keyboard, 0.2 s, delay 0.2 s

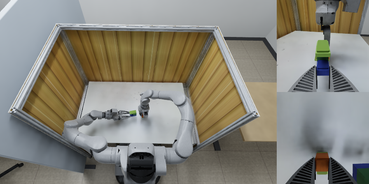R 64 1356 589, 0 100 1, -99 0 -17, 33. L -73 1328 577, 91 38 18, 20 0 -98, 30. Camera 1416, 1 85 53, 100 -1 0

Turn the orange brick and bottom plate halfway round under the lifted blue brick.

R> r1 q22 x33 L> x30
